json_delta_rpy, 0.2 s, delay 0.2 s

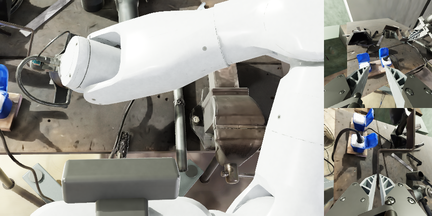R 370 130 155, 43 39 -81, 90 -20 38, 5. L 254 392 205, 74 -33 -59, -41 -91 0, 36. Camera -8 7 847, 39 -13 -91, -5 -99 12

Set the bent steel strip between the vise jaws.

{"right": {"position": {"x": 9.7, "y": -3.9, "z": 16.2}, "rotation": {"roll": 2.4, "pitch": -11.6, "yaw": 8.1}, "grip": 0.00}, "left": {"position": {"x": 14.6, "y": -21.1, "z": 9.6}, "rotation": {"roll": -11.4, "pitch": 4.4, "yaw": -2.3}, "grip": 0.41}}
